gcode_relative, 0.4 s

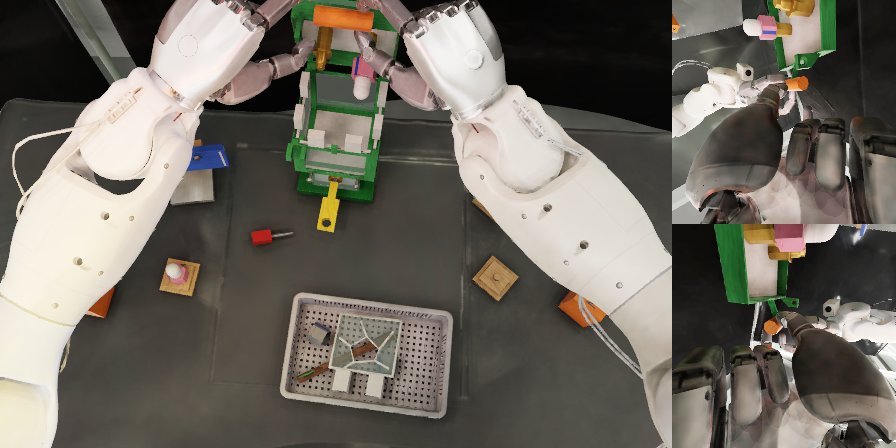R 652 -12 379, 63 72 -30, -49 7 -87, 19, tips -46 -79 197, -44 -106 196, -25 -77 96, -5 -80 91, 13 -87 82. L 640 51 396, 59 -70 -40, 50 -7 86, 42, tips -49 70 197, -47 121 198, -25 77 98, -4 79 93, 14 85 83. Camera 237 13 950, 30 0 -95, 1 -100 0

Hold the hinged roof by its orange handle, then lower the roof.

T1 G91 G1 X0.0 Y0.0 Z0.0 A0.0 B0.0 C0.0 S0.0
T2 G91 G1 X-1.2 Y2.7 Z1.9 A0.1 B0.1 C0.1 S45.0
